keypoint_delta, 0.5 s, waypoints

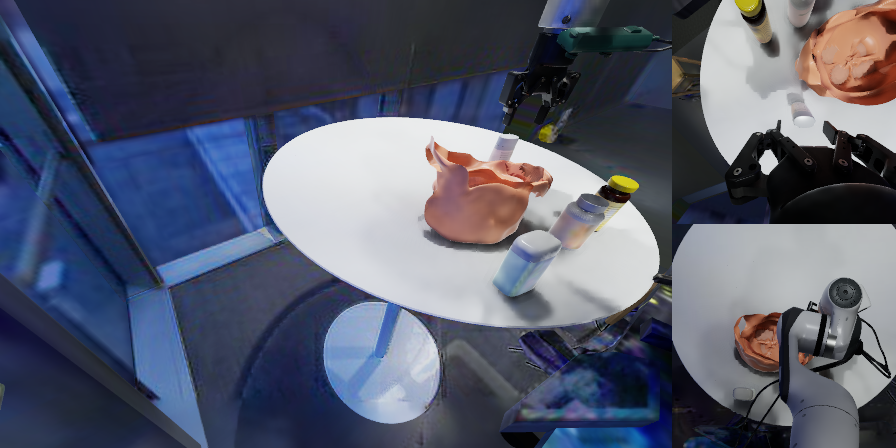R 422 190 604, 2 100 1, -99 2 -11, 74. Camera 342, 2 63 77, 100 -3 0

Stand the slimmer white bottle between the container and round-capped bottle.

R492564507499502500491498495
